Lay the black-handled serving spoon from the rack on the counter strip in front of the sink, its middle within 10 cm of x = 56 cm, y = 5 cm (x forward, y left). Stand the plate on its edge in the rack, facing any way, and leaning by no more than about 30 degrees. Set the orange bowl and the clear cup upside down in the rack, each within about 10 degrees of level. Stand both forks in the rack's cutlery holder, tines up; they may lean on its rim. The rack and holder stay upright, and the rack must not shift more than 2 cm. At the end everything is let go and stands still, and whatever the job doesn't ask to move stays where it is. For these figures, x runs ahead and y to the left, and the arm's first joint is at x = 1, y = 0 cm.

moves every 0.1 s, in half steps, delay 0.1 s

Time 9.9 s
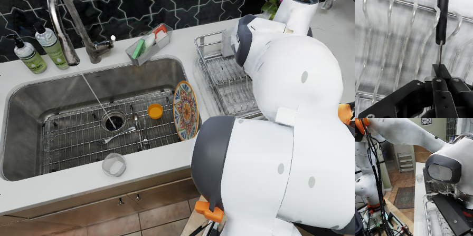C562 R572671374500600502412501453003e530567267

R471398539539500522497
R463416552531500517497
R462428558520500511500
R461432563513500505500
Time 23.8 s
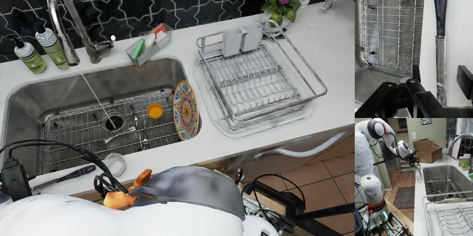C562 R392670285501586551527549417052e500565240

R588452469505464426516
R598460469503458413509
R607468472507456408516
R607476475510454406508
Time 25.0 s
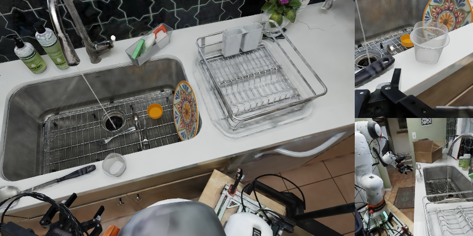C562 R438669277533533588594499465088e500564232

R560500524534468496500
R544494521528474498500
R524488517518482502500
R512484514512488504500
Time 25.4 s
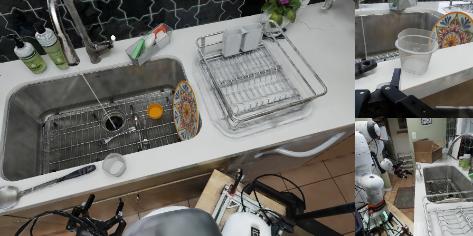C562 R448673279523518596597496478088e501564230

R502484511509490506500
R498482508507492507500
R498484508506492505500
R498484508506492505500
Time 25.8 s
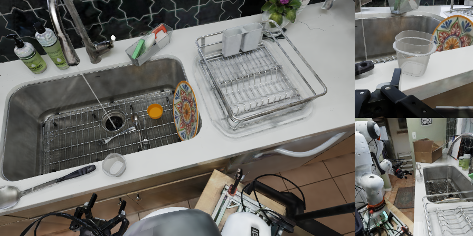C562 R448672280521516596598497479088e501564230

R500486507506492505500
R502490506503494505500
R502496503
hold
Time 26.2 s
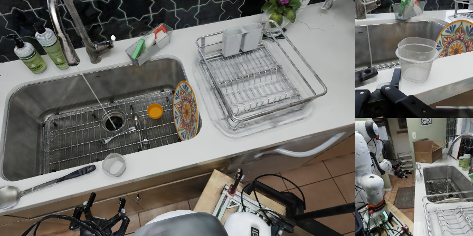C562 R448670280518513598598499482088e503564229

R498506501
R496508501
R496510501
R498508501
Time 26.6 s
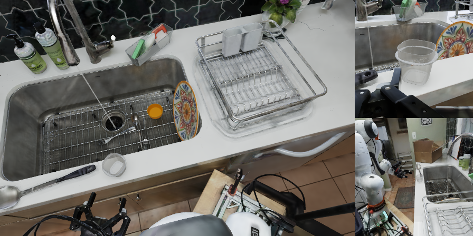C562 R449670280517513598599500483088e504563229

R498506501
R499504503
R499504503
R499502503
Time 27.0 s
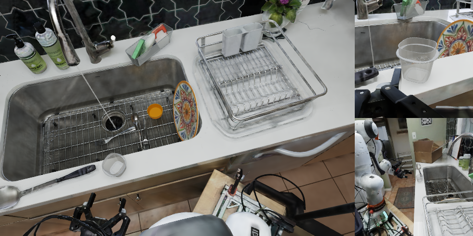C562 R448670280517513598599500483088e504563229

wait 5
R490510521499508498500
R482518541499514498500
R477528562499518498500
R473534574499522498500
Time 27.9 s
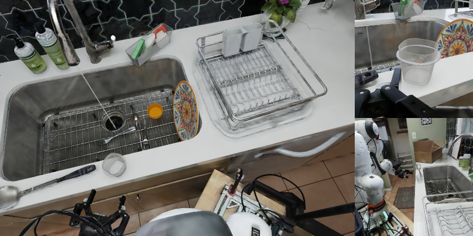C562 R448671284519514597598500480088e502564230

R480534567501518497500
R488530557501514497500
R495522545502508499500
R500514539
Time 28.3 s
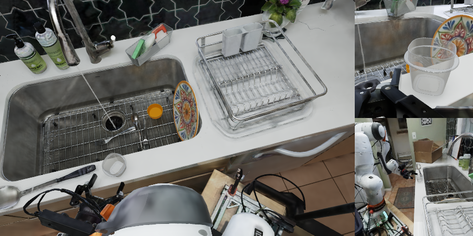C562 R446675295528515595596499472088e495567237

R505510535
R509508538
R510508536
R512510535
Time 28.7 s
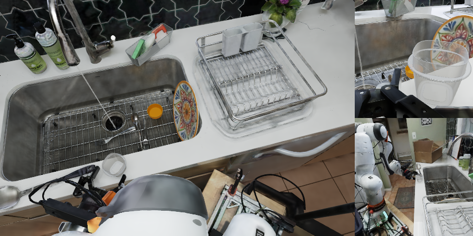C562 R446676301529514595596499471088e494568239

R510508522
R508506509
R504506499
R504504495
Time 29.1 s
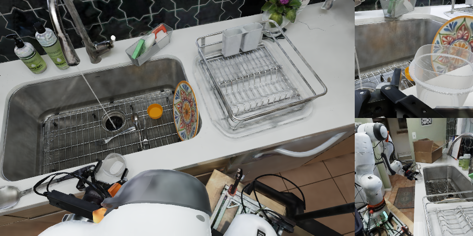C562 R447677305530514594595499470088e494568241

R502504496
R502504496
R502502496502500499460
R501502494502500499460
R499500496502500499460
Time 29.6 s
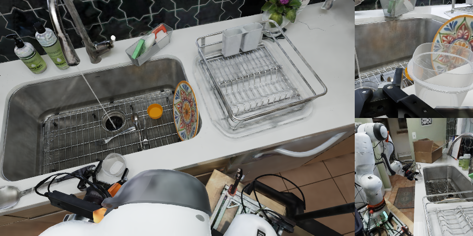C562 R448678305529514595596499470080e494568241

R499498496502500499460
R499496496502500499460
R498496497502500499460
R498496497502500499460
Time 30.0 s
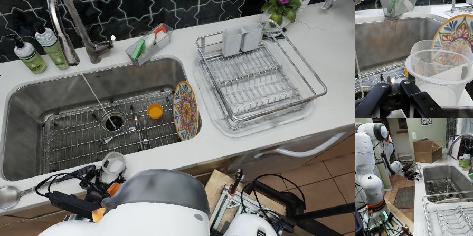C562 R448678305529514595596499470058e493568241

R501496497502500499460
R502496499
R503496501
R503496501
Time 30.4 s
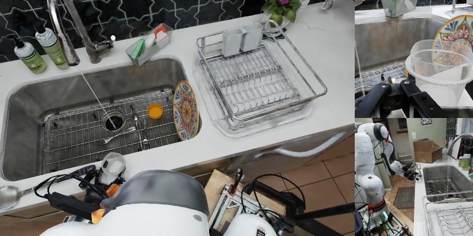C562 R447678304529514595596499471058e493568241

hold
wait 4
R500482500501502504490
R500464500502502506490
R508454502513506537490
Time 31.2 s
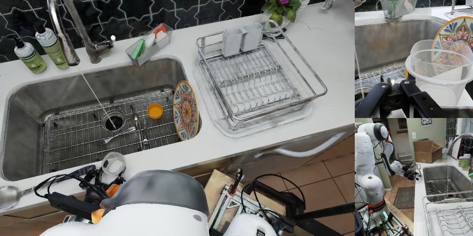C562 R448677304529513595596499471058e494568240

R516446501524510566490
R528446502536516599490
R538450503543520619490
R546454503546522631490
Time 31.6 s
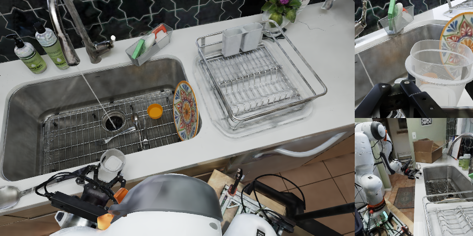C562 R448671305530510595588535469058e497566239

R547456504550522636490
R547462504551520637490
R547468504551520637490
R547478504551518635490
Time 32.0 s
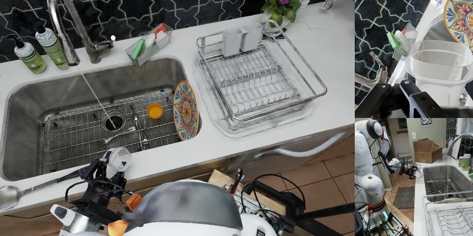C562 R452665306533507594542588479058e501564237

R547486504552518632490
R544496504551518627490
R544502504550516626490
R541510503552516625490
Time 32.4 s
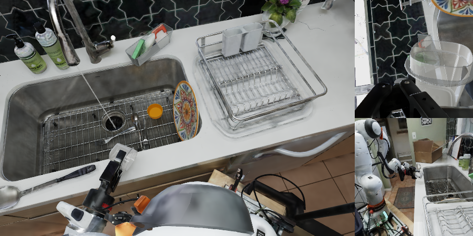C562 R457664307536505593475597505058e503564236

R541518503552514622490
R539524504552516622490
R539530504553516619490
R537532504549516610490
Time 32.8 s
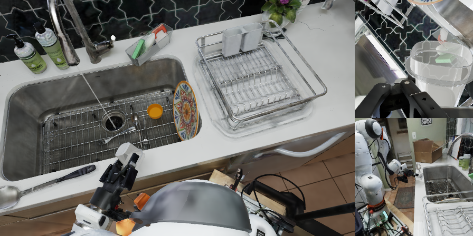C562 R462665308539503592424558530058e502564237

R534534503546514602490
R526540502533512572490
R519544499520508547490
R513544498509506523490
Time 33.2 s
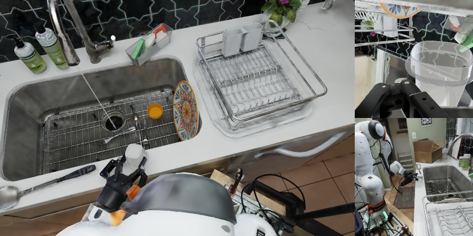C562 R466670309541503591409509541058e498566239

R508544497503506512490
R504532499501506504490
R500520500
R499510503
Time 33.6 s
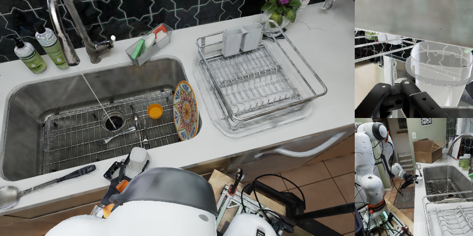C562 R467675309542503591409500542058e494567241

R499504503
R501502502499504498522
R501502502499504498522
R502502499499504498522
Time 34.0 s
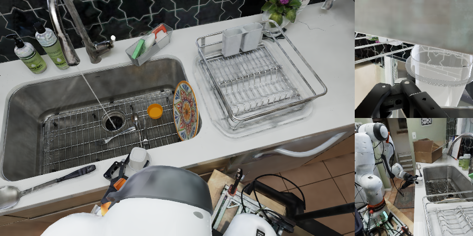C562 R467675309542503591409500542062e493568242

R502504499499502498516
R501502497499502498507
hold
hold
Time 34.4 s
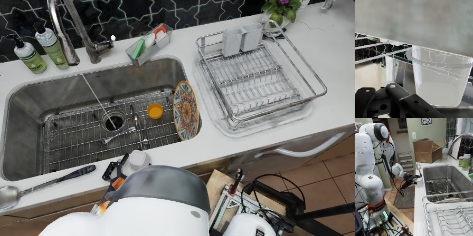C562 R467676309543503590410500543081e493568242

hold
hold
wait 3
R500498500483500507500
R500496500469500514500
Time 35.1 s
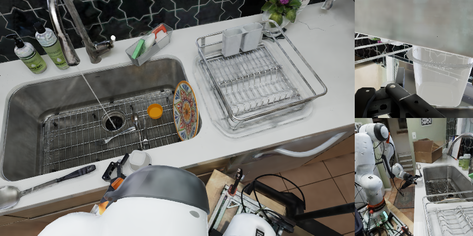C562 R467676309544503590410501544081e494568242

R500492500454500525500
R504482502446498530500
R509476503442498532500
R516474501441496534500
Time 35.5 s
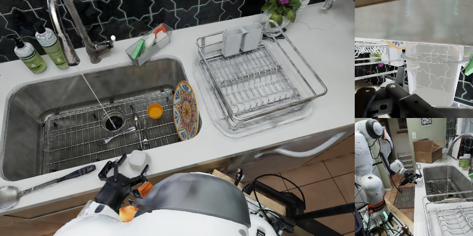C562 R465677308545526586411503545081e504564238

R518478498441496534500
R518484495443494534500
R517490493447494532500
R517496493450494530500
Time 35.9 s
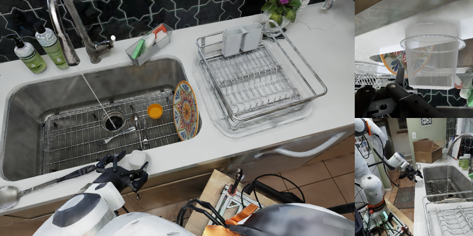C562 R465675309539556573411503545081e525560230

R514500493452496528500
R512504492453496527500
R510506493453498527500
R508508494455498526500
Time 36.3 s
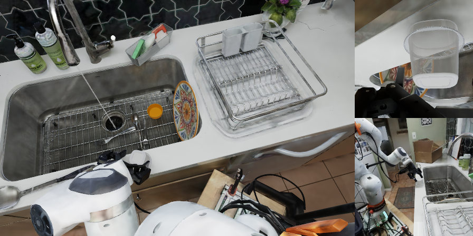C562 R466674308530577556410503544081e537560226

R507508493456498528500
R504508492456498528500
R502506492456498528500
R499504491458498527500
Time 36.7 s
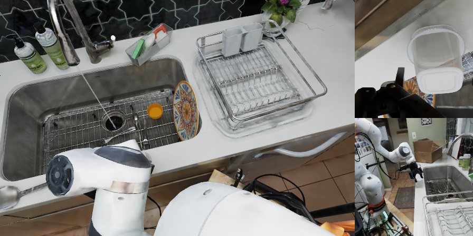C562 R467676307520592535410503544081e543561227

R495504493466498521500
R495506496474498518500
R493506497486498512500
R493504497493498507500
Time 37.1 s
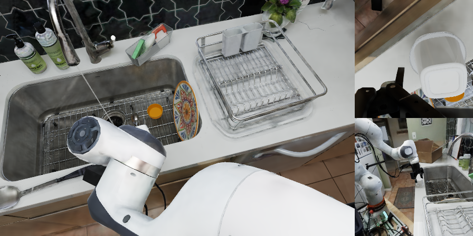C562 R467676306511598517410502543081e546561229

R494504499
R494502499
R496502501
R497502502
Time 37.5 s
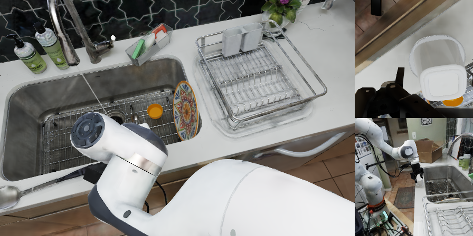C562 R466677306509598515409502542081e547562230

R498502501499502503460
R498502501501502502460
R500502500501500502460
R500502500500500500460
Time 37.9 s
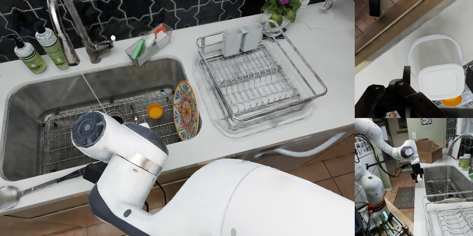C562 R466677306508599515409501543063e547562230

R502504499500500500460
R503504498500500500460
R503504498500500500460
R503504498500500500460
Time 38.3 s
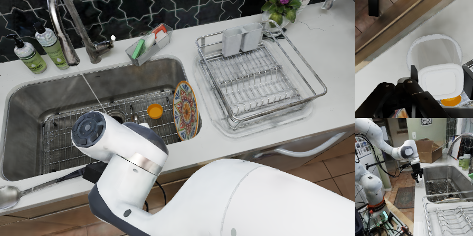C562 R466676306508599515409501542053e547562230

R503504498
R503504498
R503504498
R503504498
R503504498
R503504498
R503504498
R503504498
R503504498
R503504498
R503504498
R503504498
R503480498
R504456499
R505428518
R507404539500496500490
R511388583499492498490
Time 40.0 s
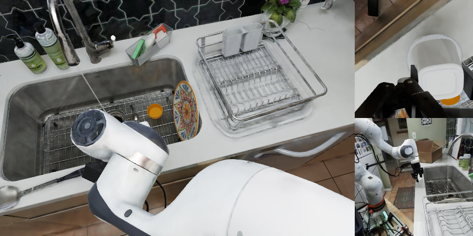C562 R466674307507599515409500542053e548562229

R517384620499488498490
R521386651499486496490
R521390665498484494490
R520398671497484492490
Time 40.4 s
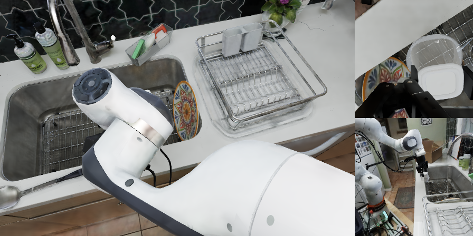C562 R468659322503599517407497536053e548562230

R521402672496484491490
R536408672498482489490
R550412672498480489490
R577420661498478489490
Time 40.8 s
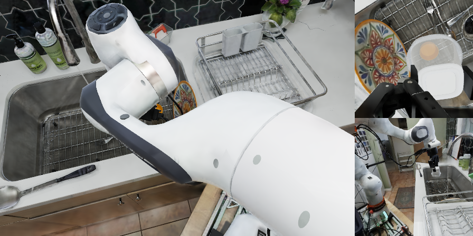C562 R472646346501598517404496527053e540561237

R595428653498476489490
R618440637499476491490
R633450622497474492490
R646462603497474492490
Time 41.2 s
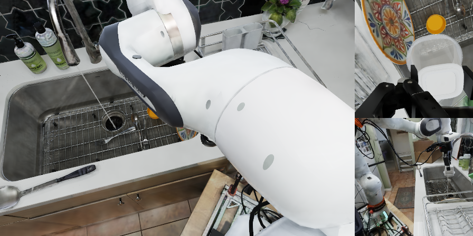C562 R488638368500598518401497515053e533560244

R653470592497474492490
R656476582497474492490
R658480578495474493490
R658482578495474493490
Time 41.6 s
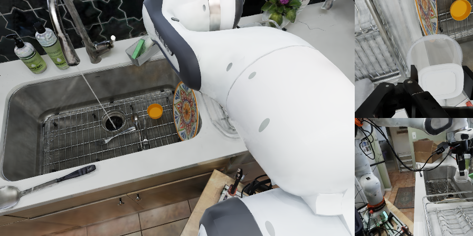C562 R512635381498598519400498503053e530561249

R660484577497474492490
R659486580497474492490
R658488581496474491490
R657488584494474492490
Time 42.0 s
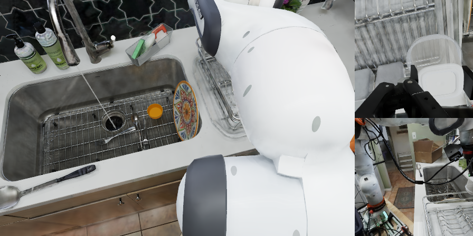C562 R538635390495598520400497491053e525564258

R657490587494472492490
R649500587494472492490
R641510585494472492490
R614536574493476493490
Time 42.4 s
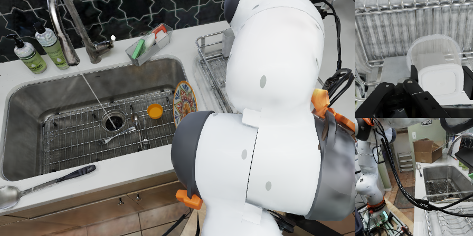C562 R564634400495598520402499479053e524571274

R589558565492480496490
R551588550492486496490
R523610537493490497490
R500612529496492498490
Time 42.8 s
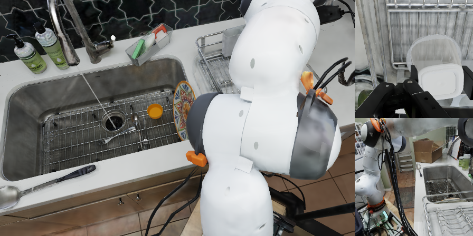C562 R580644406495598517404500472053e528581287

R490604524499494498490
R487584516
R488564511
R487548509
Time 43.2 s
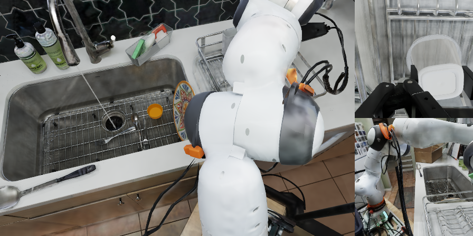C562 R581661408497599515405501470053e527586292

R486538507
R484534509
R484532509
R484522509
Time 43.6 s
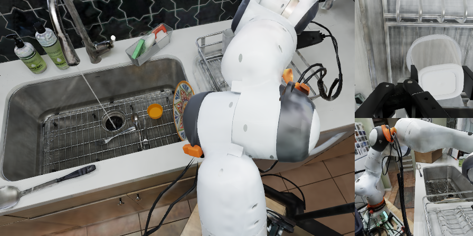C562 R581668408497599515405501470053e526587293

R484512511
R484506511
R484506509
R484506509502498503524
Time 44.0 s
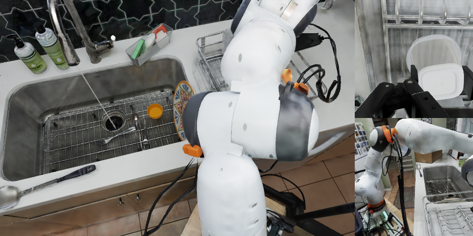C562 R581669408497599516405502470053e526587293

R484506509502498503524
R486506507501498502524
R489502505501498502517
R498496504500498500509
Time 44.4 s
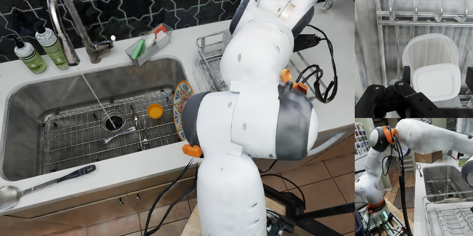C562 R579671409496599516405501469072e526587293

R504492502
R506492501
R504492502
R501492502
